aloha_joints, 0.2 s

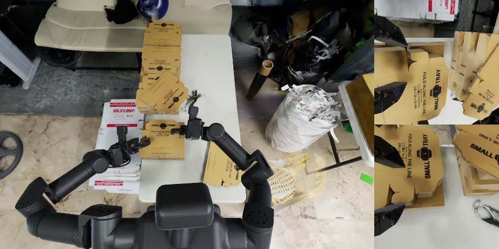R joints -47 -22 52 -85 -126 38 -66, 487 33 107, 23 38 -89, -3 -92 -40, 71. L joints -27 75 -53 -119 103 20 26, 444 233 111, 58 -34 -74, -13 -94 33, 71. Camera 60 -12 1241, 39 0 -92, 2 -100 1
[-0.476, 1.310, -0.917, -2.077, 1.799, 0.358, 0.451, 0.66, -0.813, -0.382, 0.906, -1.485, -2.198, 0.664, -1.144, 0.66]

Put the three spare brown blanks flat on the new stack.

[-0.495, 1.392, -0.885, -2.132, 1.873, 0.374, 0.465, 0.65, -0.796, -0.432, 0.856, -1.557, -2.215, 0.630, -1.141, 0.62]
